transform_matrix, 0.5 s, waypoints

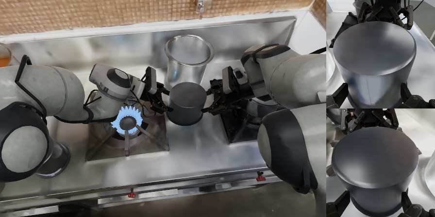R 595 -189 116, 12 76 -63, 98 -20 -6, 87. L 606 -55 115, -6 -82 -57, -100 1 9, 88. Camera 124 10 855, 52 -3 -85, -6 -100 0
right matrix: 0.177 0.977 0.119 0.595 0.613 -0.204 0.763 -0.189 0.770 -0.062 -0.635 0.116; gripper: 0.087
left matrix: 0.070 -0.996 -0.062 0.606 -0.569 0.011 -0.822 -0.055 0.819 0.093 -0.566 0.115; gripper: 0.088

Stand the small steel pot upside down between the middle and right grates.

right matrix: 0.116 0.985 0.131 0.591 0.591 -0.174 0.788 -0.156 0.799 -0.014 -0.602 0.115
left matrix: -0.014 -0.999 -0.043 0.599 -0.506 0.044 -0.861 -0.087 0.862 0.010 -0.507 0.113
